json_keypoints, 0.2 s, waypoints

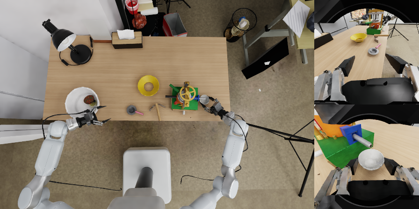R 644 -455 31, 67 57 -48, 65 -76 0, 70. L 555 211 118, 35 -86 -37, -92 -38 0, 89. Camera 474 -110 1127, 13 0 -99, -2 -100 0
{"right": {"points": [563.8, -522.9, 88.2, 615.0, -420.4, 30.6, 673.3, -489.4, 30.4]}, "left": {"points": [513.2, 314.2, 162.5, 505.0, 190.2, 118.4, 605.9, 231.7, 118.0]}}

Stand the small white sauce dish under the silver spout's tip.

{"right": {"points": [563.3, -522.6, 86.1, 618.3, -424.8, 28.4, 668.4, -484.0, 28.1]}, "left": {"points": [513.2, 314.3, 162.3, 504.7, 190.2, 118.2, 606.2, 231.9, 117.9]}}
